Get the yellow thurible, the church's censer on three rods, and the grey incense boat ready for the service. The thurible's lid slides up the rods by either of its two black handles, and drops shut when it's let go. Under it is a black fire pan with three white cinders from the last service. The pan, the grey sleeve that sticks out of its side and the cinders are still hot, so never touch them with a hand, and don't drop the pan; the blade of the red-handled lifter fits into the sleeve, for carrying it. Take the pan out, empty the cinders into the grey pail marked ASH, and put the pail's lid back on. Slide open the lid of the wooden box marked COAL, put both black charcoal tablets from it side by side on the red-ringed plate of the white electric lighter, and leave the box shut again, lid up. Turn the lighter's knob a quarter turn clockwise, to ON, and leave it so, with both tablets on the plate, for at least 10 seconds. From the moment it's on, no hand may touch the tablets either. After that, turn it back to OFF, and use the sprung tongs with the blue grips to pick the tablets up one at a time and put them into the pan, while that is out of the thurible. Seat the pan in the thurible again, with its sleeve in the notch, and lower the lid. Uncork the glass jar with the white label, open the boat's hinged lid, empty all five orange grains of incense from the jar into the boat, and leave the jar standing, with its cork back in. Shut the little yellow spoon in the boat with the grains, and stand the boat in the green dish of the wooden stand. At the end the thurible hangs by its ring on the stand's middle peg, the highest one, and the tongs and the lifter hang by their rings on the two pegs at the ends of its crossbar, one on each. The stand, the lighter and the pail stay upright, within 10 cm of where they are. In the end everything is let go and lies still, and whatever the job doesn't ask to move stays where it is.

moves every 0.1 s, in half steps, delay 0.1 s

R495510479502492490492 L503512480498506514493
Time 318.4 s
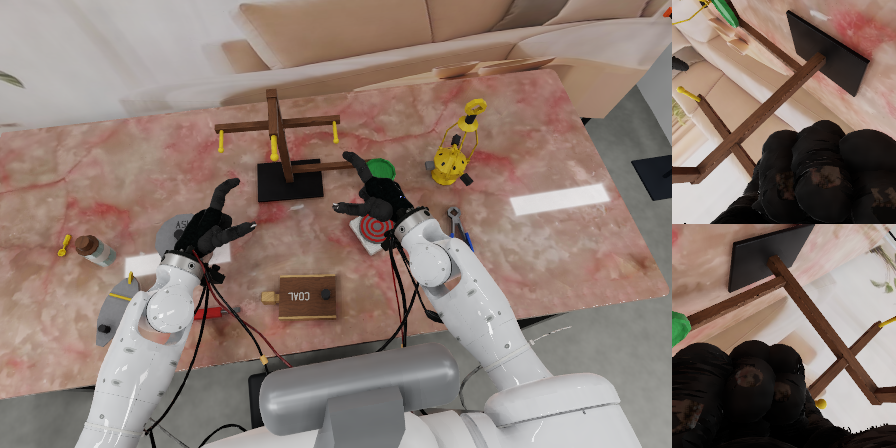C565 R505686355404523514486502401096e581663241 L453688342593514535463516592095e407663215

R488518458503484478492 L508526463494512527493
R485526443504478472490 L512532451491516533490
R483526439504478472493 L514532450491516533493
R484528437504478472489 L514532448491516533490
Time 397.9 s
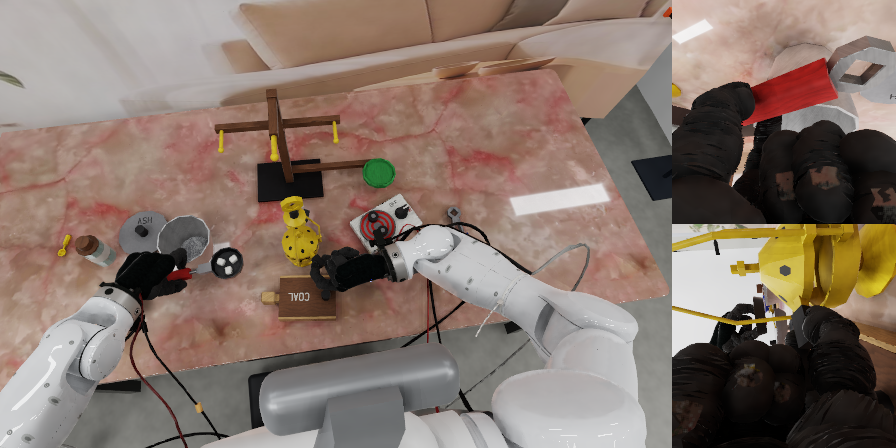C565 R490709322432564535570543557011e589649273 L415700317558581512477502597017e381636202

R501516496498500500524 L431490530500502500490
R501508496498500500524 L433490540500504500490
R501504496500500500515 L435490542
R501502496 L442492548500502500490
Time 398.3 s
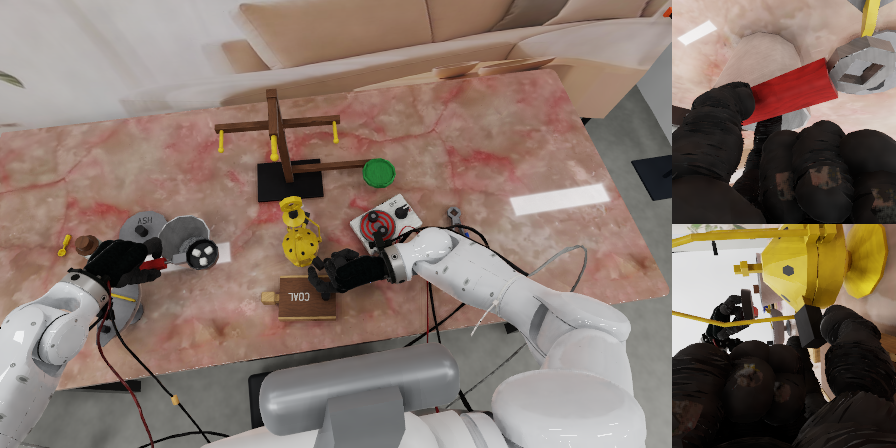C565 R490711322431564535570543557029e588650273 L402698323559580511479502598017e378635208

R501502496 L445492552
R501502496 L450492551500502500490
R518490489 L464496535486498498490
R533474481 L470500524473492494490
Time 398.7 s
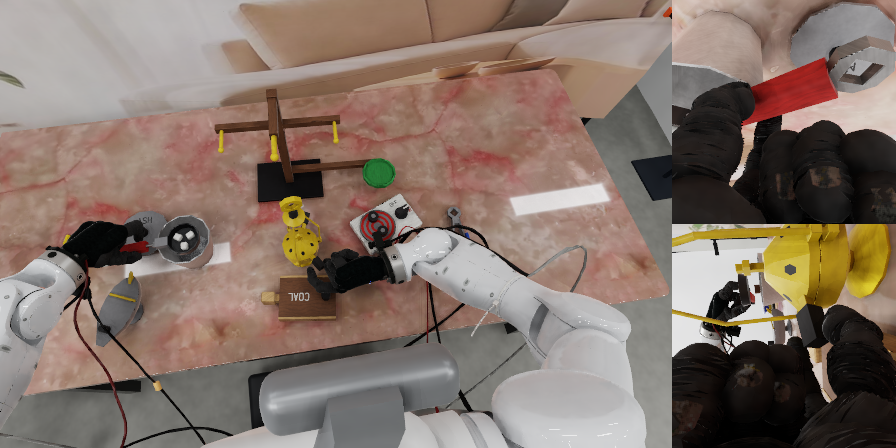C565 R490709321431563535569543557029e590649272 L393697331560580506481508598017e378637216

R542468480 L484496512469488493490
R542468480 L494498499467488493490
R526484486 L502502490467488491490
R511498494 L502502490469486491490
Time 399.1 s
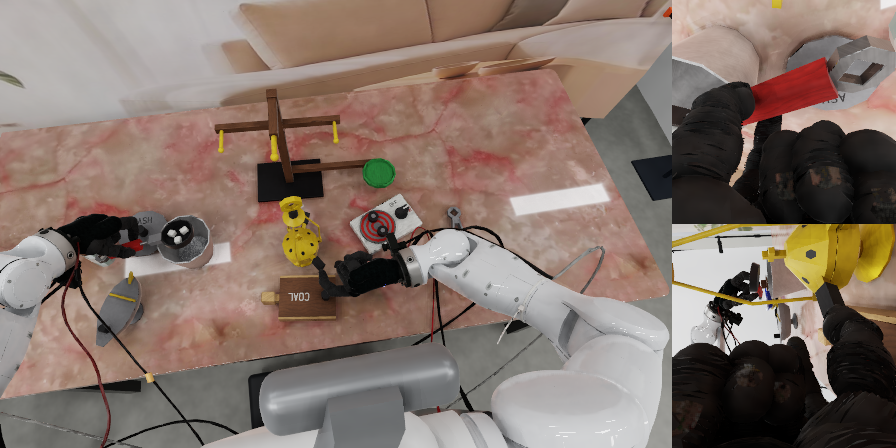C565 R497704318431564535570543557029e596645269 L391697330565575490473535590017e378638224

L504502488469484489490
L506504487469482489490
L506504485469482489490
L508504485470482487490
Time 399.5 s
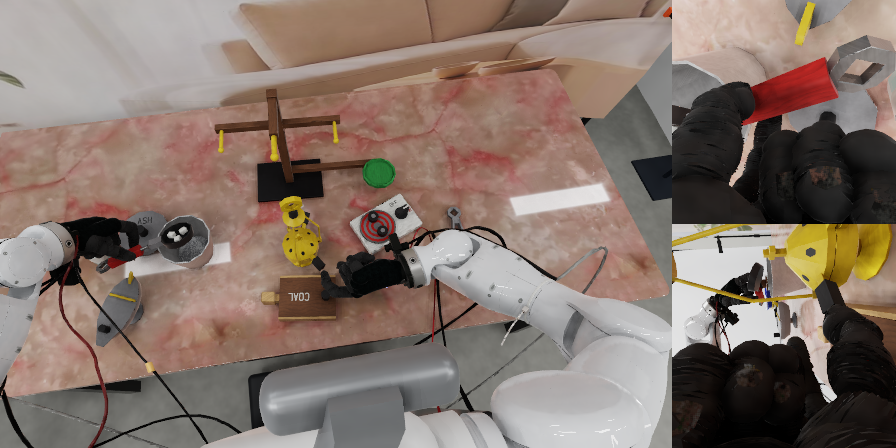C565 R497704317431564535570543557029e597644269 L392698327573566483466557575017e378639229

L508504485472480486490
L510502485472480484490
L511502483474480484490
L513502484476478482490
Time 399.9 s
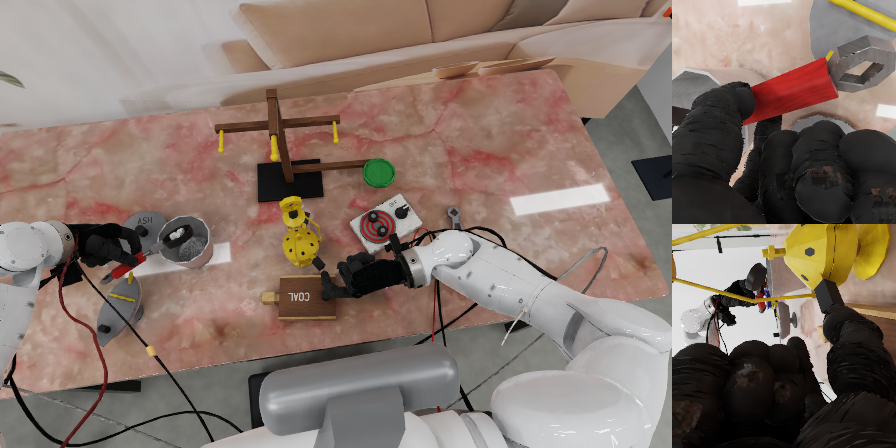C565 R497704317432564535570543557029e597644269 L394698324581555483464572559017e379640231

L515502482474478482490
L513500484474478482490
L514500486477478480490
L515502484477478478490
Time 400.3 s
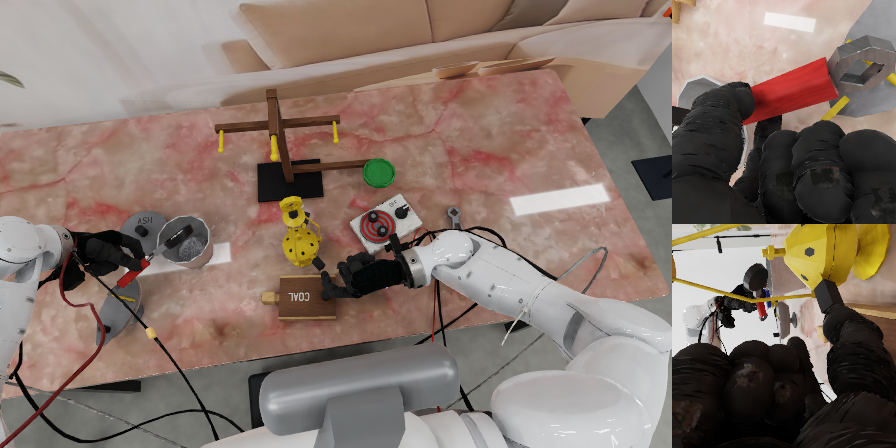C565 R497704317432564535570543557029e597644269 L397698320590541488467586539017e380641233

L516502486479476477490
L518502487481476477490
L521504485481476477490
L521504485479476477490
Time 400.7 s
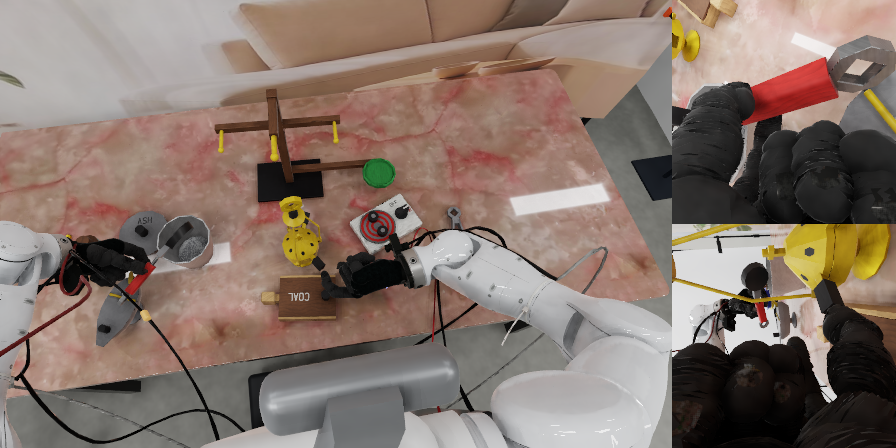C565 R497704317432564535570543557029e597644269 L401698317597522502478595520017e381643232

L521504485482476475490
L520504487484476475490
L520504487486476474490e503508478
L524502490488474472490e506510475
